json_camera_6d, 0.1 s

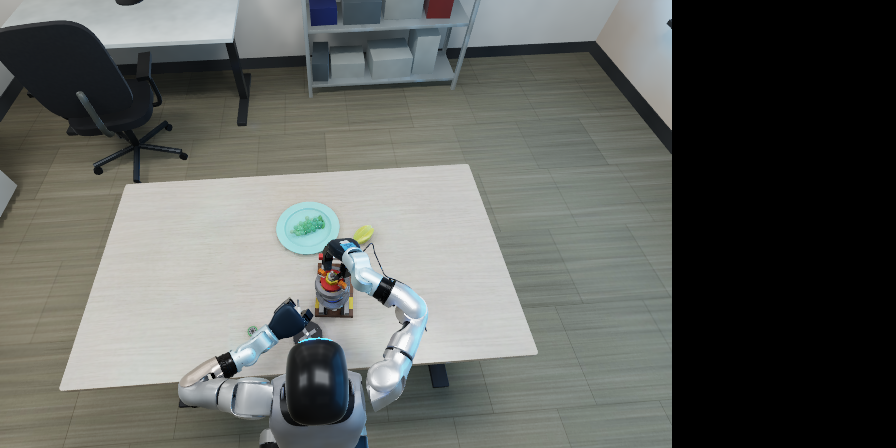R -9 144 1088, -54 77 33, -52 -62 59, 30, tips -55 63 113, -52 101 120, -62 49 36. L -110 267 1096, 13 -10 99, 92 -36 -15, 13, tips 0 71 122, 0 92 128, 42 42 54. Camera 1215, -1 -56 -83
{"right": {"position": [-0.009, 0.144, 1.088], "rotation": [-0.664, -0.147, -0.733, -0.518, -0.617, 0.592], "gripper": 0.030, "thumb": [-0.055, 0.063, 0.113], "index": [-0.052, 0.101, 0.120], "middle": [-0.062, 0.049, 0.036]}, "left": {"position": [-0.110, 0.267, 1.096], "rotation": [-0.374, -0.926, -0.045, 0.919, -0.364, -0.153], "gripper": 0.013, "thumb": [0.000, 0.071, 0.122], "index": [0.000, 0.092, 0.128], "middle": [0.042, 0.042, 0.054]}}

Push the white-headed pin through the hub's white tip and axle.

{"right": {"position": [-0.008, 0.145, 1.089], "rotation": [-0.664, -0.152, -0.732, -0.516, -0.616, 0.596], "gripper": 0.027, "thumb": [-0.055, 0.062, 0.113], "index": [-0.052, 0.102, 0.120], "middle": [-0.062, 0.049, 0.036]}, "left": {"position": [-0.089, 0.249, 1.070], "rotation": [-0.424, -0.904, -0.056, 0.888, -0.402, -0.224], "gripper": 0.000, "thumb": [0.000, 0.072, 0.122], "index": [0.000, 0.093, 0.128], "middle": [0.042, 0.042, 0.054]}}
